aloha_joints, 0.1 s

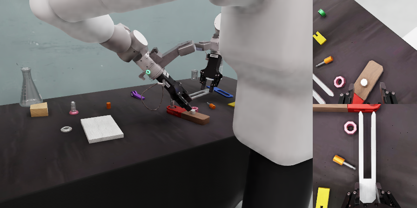R joints 96 28 -136 -50 49 -18 65, 523 -218 54, -10 33 -94, 95 30 1, 33. L joints -78 27 106 -73 -36 -12 -56, 389 -39 61, -29 -63 -72, -81 56 -16, 54. Camera -321 454 366, 83 -44 -34, -46 -89 0
[-1.364, 0.466, 1.856, -1.275, -0.633, -0.205, -0.978, 0.75, 1.670, 0.497, -2.365, -0.869, 0.858, -0.319, 1.139, 0.46]

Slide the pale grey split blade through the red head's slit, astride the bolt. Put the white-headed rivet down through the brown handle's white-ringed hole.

[-1.455, 0.379, 1.894, -1.313, -0.528, -0.133, -1.012, 0.76, 1.555, 0.410, -2.335, -0.694, 0.847, -0.357, 1.155, 0.00]
